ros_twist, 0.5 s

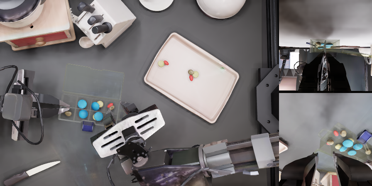R -12 -7 52, 38 16 -91, -45 89 -3, 25. L -4 114 37, -9 -90 -44, 100 -10 0, 0. Camera -2 19 702, 4 -12 -99, -1 -99 12

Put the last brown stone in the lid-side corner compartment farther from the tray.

right_twist: {linear: {x: 0.063, y: -0.210, z: 0.005}, angular: {x: -0.20, y: 0.31, z: 0.22}}
right_gripper: {position: 0.026}
left_twist: {linear: {x: 0.000, y: 0.000, z: 0.000}, angular: {x: 0.00, y: -0.01, z: 0.00}}
left_gripper: {position: 0.000}
